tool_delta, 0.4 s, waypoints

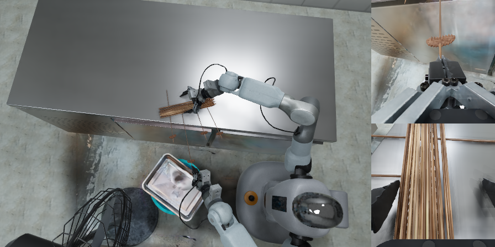R -24 1267 422, -76 63 -17, -22 0 98, 92. L 29 1268 95, -38 61 70, 92 34 20, 1. Camera 2072, 0 97 24, 100 0 0

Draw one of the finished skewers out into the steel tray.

R500500500500500500500 L434520446507496490499
